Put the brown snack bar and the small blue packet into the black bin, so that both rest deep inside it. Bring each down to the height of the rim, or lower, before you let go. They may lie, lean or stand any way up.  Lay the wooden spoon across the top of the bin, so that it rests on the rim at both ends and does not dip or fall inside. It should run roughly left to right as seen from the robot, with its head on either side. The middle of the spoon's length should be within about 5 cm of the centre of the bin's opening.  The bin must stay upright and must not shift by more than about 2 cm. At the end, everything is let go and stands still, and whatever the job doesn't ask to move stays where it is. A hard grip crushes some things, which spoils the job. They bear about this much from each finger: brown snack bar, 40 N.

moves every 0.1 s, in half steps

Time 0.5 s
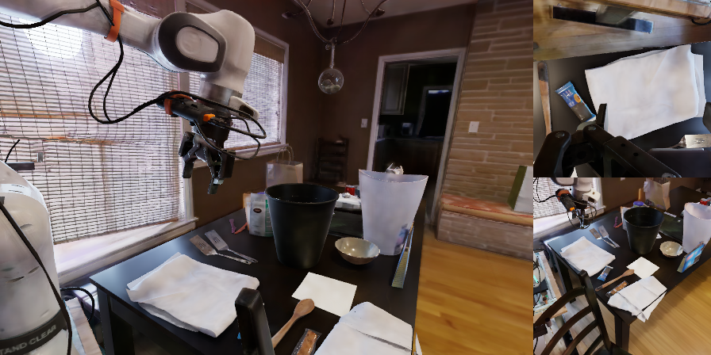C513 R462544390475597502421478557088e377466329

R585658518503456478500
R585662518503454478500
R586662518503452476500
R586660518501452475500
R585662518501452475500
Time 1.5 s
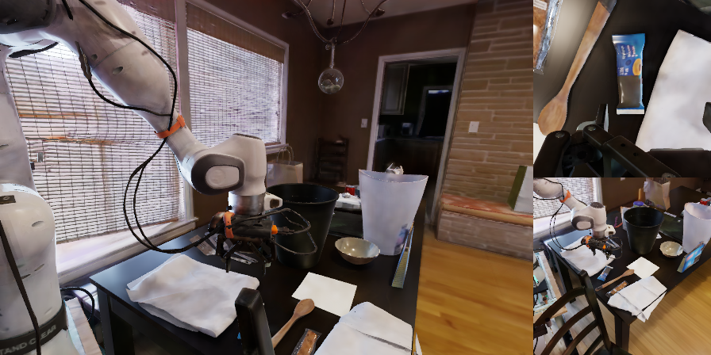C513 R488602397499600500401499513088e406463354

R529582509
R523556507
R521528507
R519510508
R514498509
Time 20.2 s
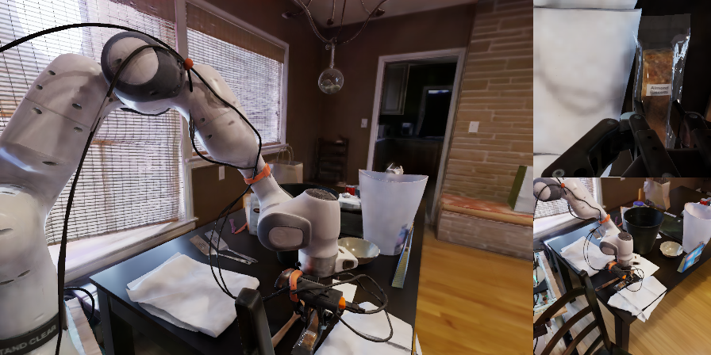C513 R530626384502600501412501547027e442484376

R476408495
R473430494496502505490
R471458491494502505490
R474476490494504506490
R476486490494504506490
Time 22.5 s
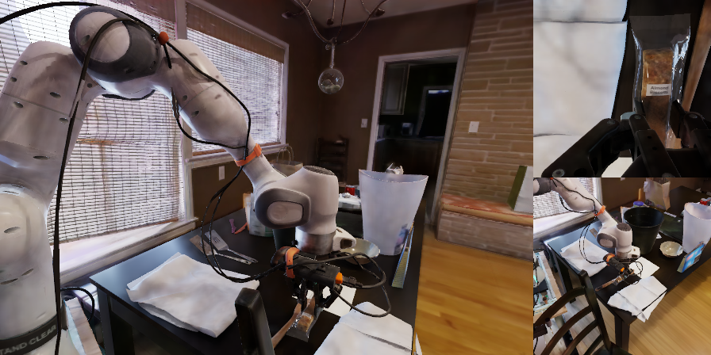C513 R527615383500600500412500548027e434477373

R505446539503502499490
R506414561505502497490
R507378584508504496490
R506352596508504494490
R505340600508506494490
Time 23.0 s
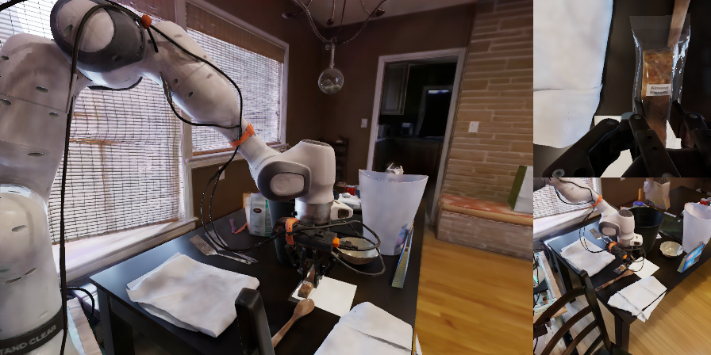C513 R528599396503600502413501549027e427473372

R505338600506506494490
R504344602506506494490
R505350604506506495490
R506364615506506495490
R509374626506504495490
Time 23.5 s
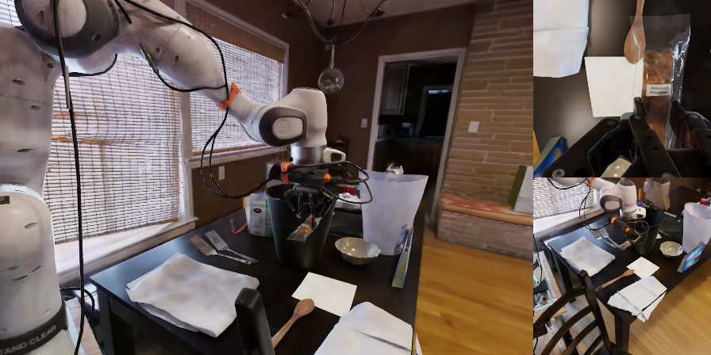C513 R529570417507599507414503552027e419468369

R510394643506504495490
R510408656506504495490
R512434669504504495490
R518454679504506495490
R522482687504506495490
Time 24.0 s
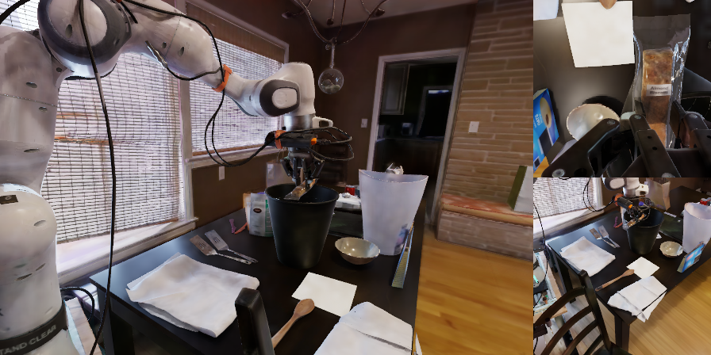C513 R528553445512599512416504554027e419470375

R524500692504506495490
R524540685503504497490
R522570679503504497490
R521610641
R523634610
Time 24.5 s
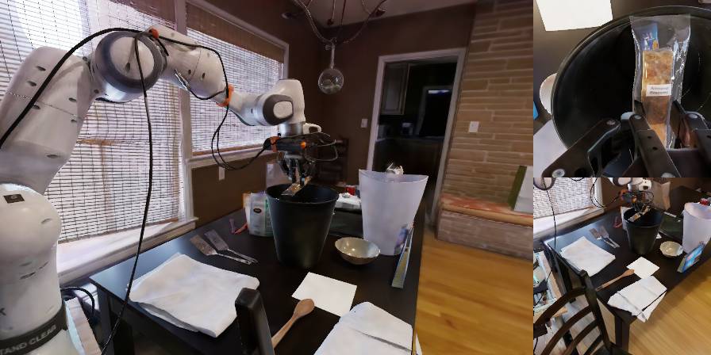C513 R528561473515598511417507556027e425480390

R523632574
R521618553508500502490
R515582538508500502490
R511554533510500503490
R510526530510500501490
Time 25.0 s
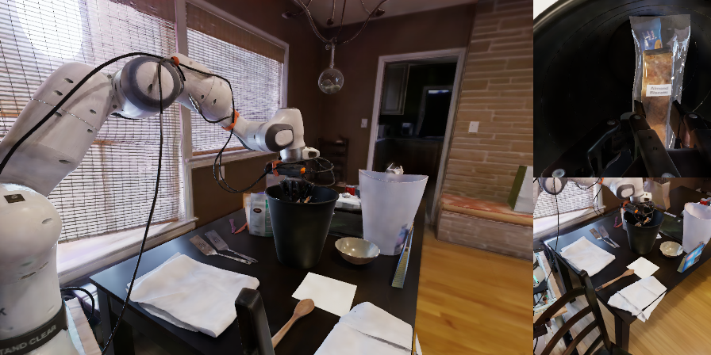C513 R530580479516598510418508556027e430488397

R508512528510500501490
R507506525510500503540
R506508523508500502540
R504508522508500502540
R505510518506498502540
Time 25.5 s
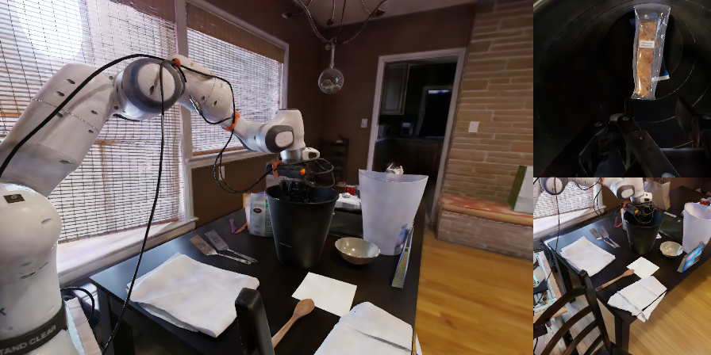C513 R530580481516598512418506557049e430489398

R505510512504498501540
R504508508502498501534
R503504503502498501525
R502500501500498500516
R498496499500498500506
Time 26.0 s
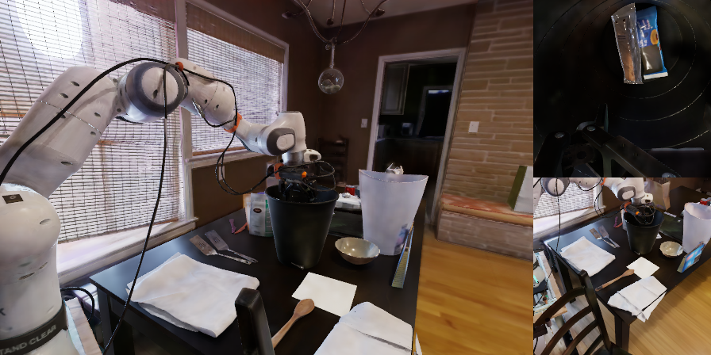C513 R531582482515598514418505556088e431490398

R498496499
R497498497
R497500497
R497500497
R497500497
R497500497
R497500497
R495488494
R496476492
R494440486497502503500
R494406479496502505500
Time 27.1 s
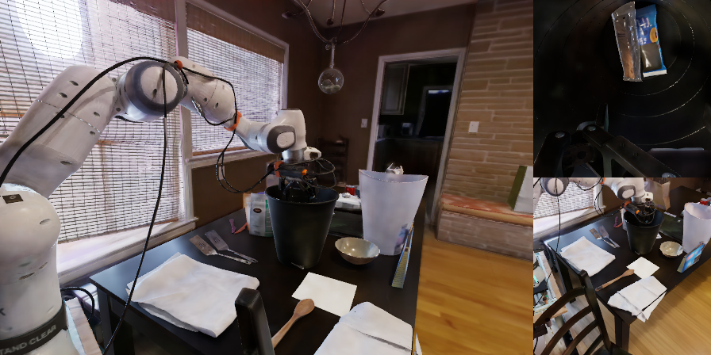C513 R531578482515598514417504556088e431489397

R490374451494502506500
R488356425492504506500
R482382381490504505500
R476414348488504505500
R470464321487504507500
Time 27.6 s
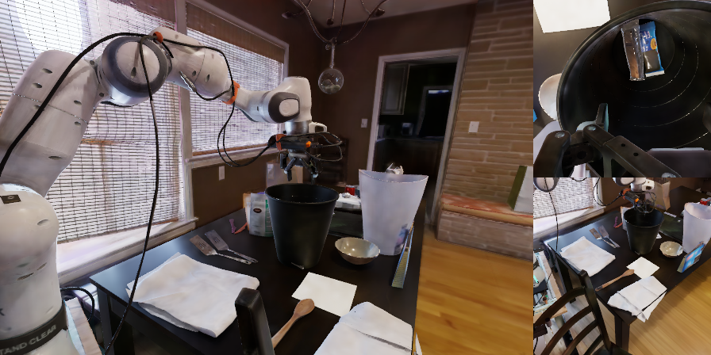C513 R530557468511599513418502558088e427480388

R459502307487502507500
R453532306487502509500
R448548310487502507500
R451564321490502505500
R452576330491502503500
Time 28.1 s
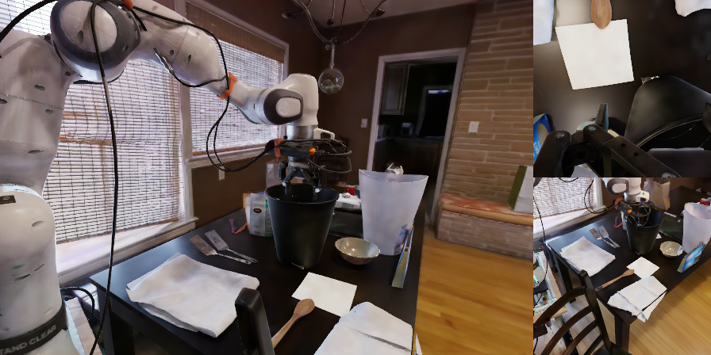C513 R526561439505600507419500559088e421471376

R454590339493502502500
R456598346493502502500
R458606353493500502500
R460608358491500501500
R466606372491500501500
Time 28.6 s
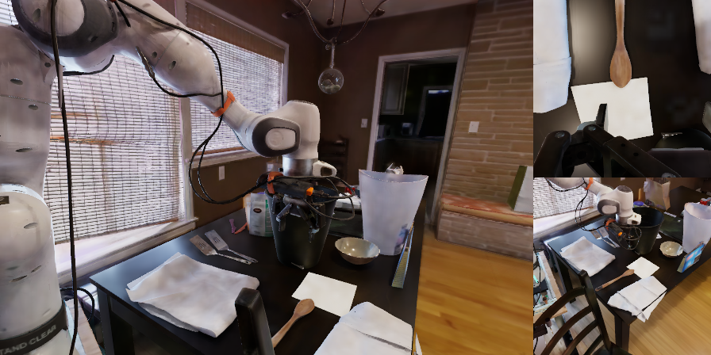C513 R520580412500600503420498560088e418468368

R470602386491500501500
R477590413494500498500
R487582435
R493564460
R498548479
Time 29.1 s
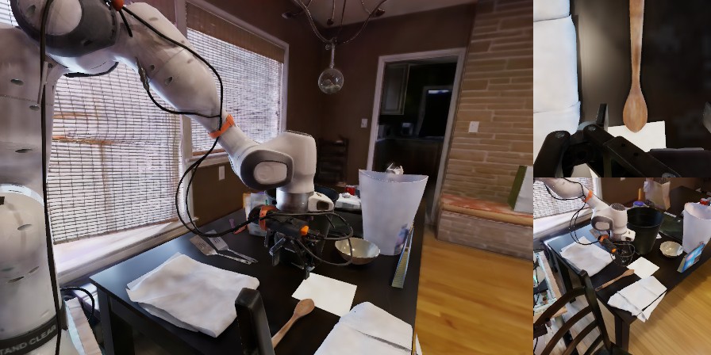C513 R515598396499600500420499560088e420468367

R503528490
R506514495
R505506497
R505502497
R503502497
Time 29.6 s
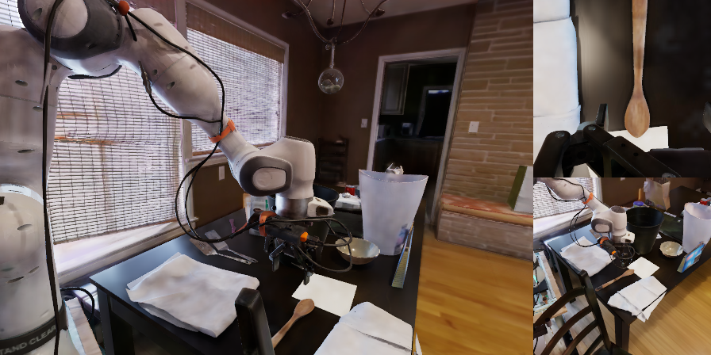C513 R516601395500600500420500560088e421469368

R503502497
R501504496
R501502496
hold
hold
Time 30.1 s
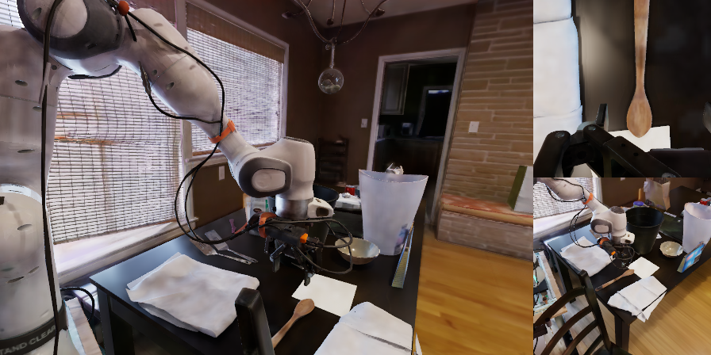C513 R516601395500600500421500561088e421469368

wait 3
R498514499
R495526496
R490564491
R486596483
R482628478
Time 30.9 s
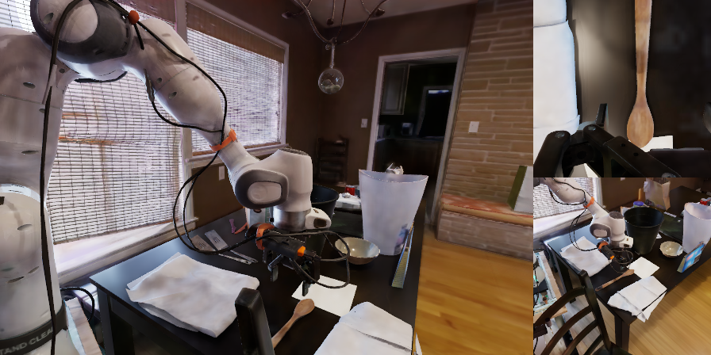C513 R515609393501600501421500561088e424471371

R480646475
R485636481
R491620489
R499584497
R503556505
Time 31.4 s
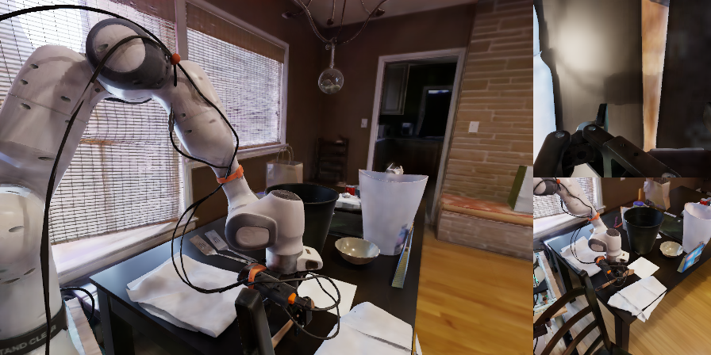C513 R511632389500600498421501561088e435480378

R508528509502498501460
R511510512504498501460
R510500514504500501460
R509498513504500501460
R507500513504500501460
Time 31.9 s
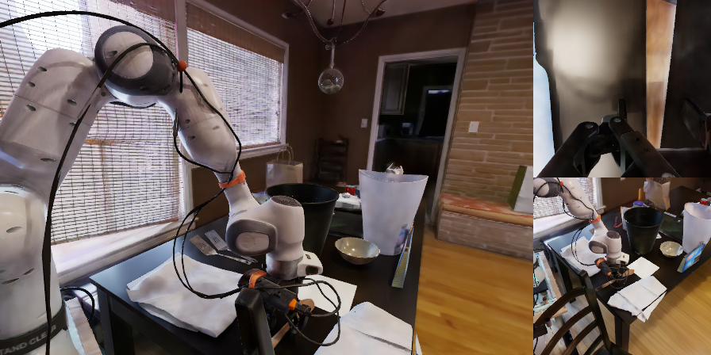C513 R511635389501600499420501561050e437482379

R505500512504500501460
R504500508501500503460
R503502505501500503464
R499502502499500502474
R497502501499500502481
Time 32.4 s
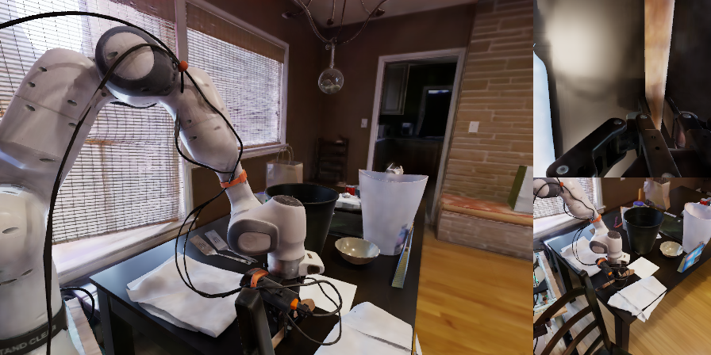C513 R512634390501600500421501561018e437482378

R497490501499500502481
R496480501499500502481
R498448499
R496416499
R495396496
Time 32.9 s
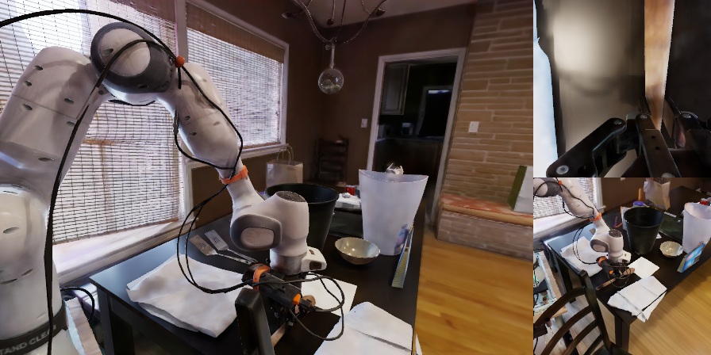C513 R513630391499600501420499560018e436480377

R491388495
R487408496
R481430492
R478458491
R478478489
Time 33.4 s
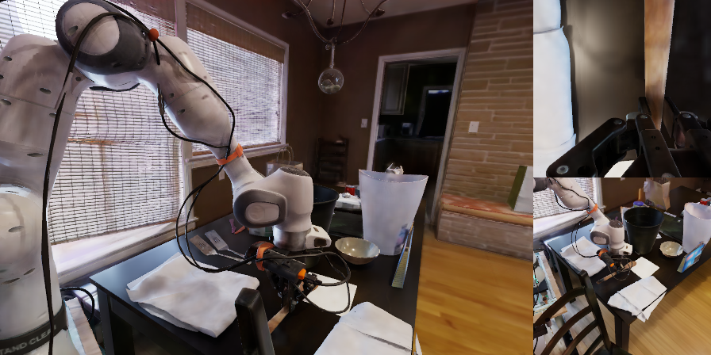C513 R515617391500600502420499560018e429474373

R478488489
R480490490
R482490490
R484488491
R485488493
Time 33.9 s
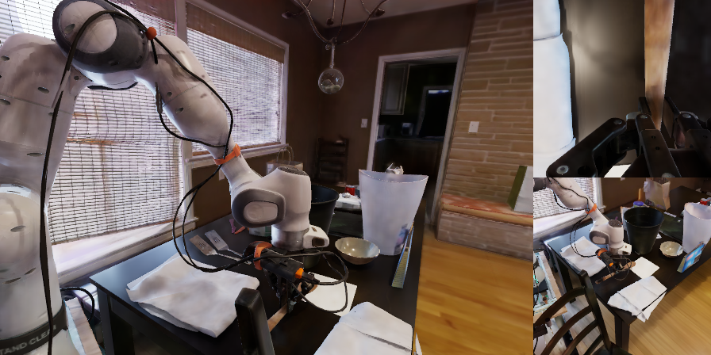C513 R513617390499600500420500560018e428473372

R489490496
R494492498
R498496499
hold
hold
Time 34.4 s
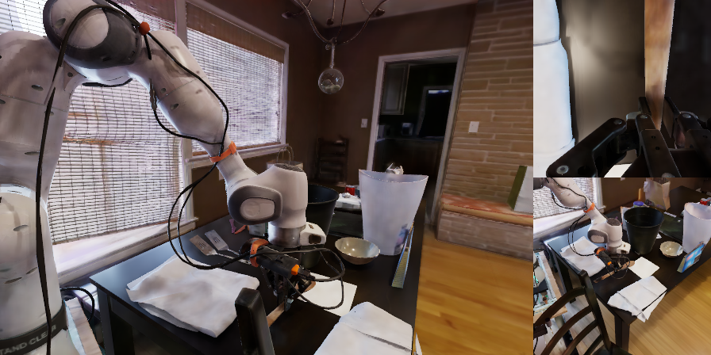C513 R512615390500600500421500561018e426472371

R503504499
R503504499
R503504499
R504502499
R504502499
R504502499
R504502499
R504490501500494500490
R505476504500490500490
R506436508500478500490
R504396514503468499490
R504350520503456499490
R501320525505448497490
